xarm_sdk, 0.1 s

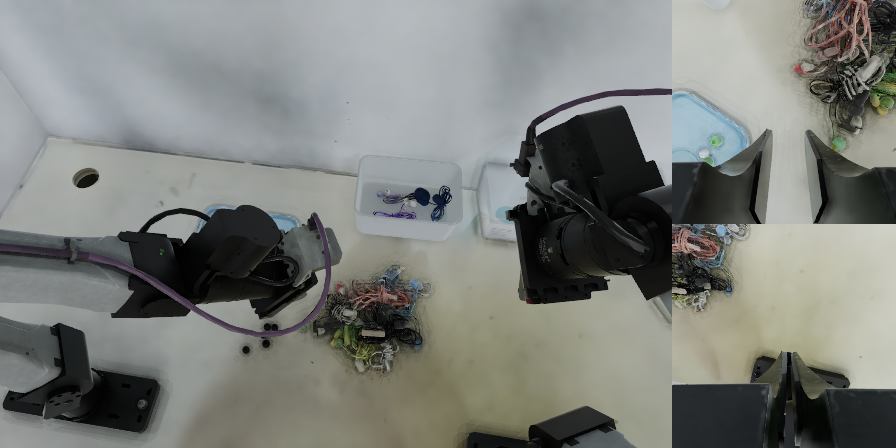R 162 -235 201, 39 11 -91, 26 -97 0, 4. L 190 45 59, 47 -59 -66, -85 -50 -15, 27. Camera -107 -58 715, 53 8 -85, 16 -99 0
right.set_servo_cartesian([162.1, -234.9, 200.7, -180.0, -24.1, 15.2])
right.set_gripper_position(35)
left.set_servo_cartesian([190.2, 45.0, 59.4, -166.9, -47.2, -69.1])
left.set_gripper_position(259)

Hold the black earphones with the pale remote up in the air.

right.set_servo_cartesian([162.2, -234.9, 201.0, -180.0, -24.1, 15.1])
right.set_gripper_position(0)
left.set_servo_cartesian([167.8, 8.3, 84.3, -156.4, -54.5, -91.7])
left.set_gripper_position(267)
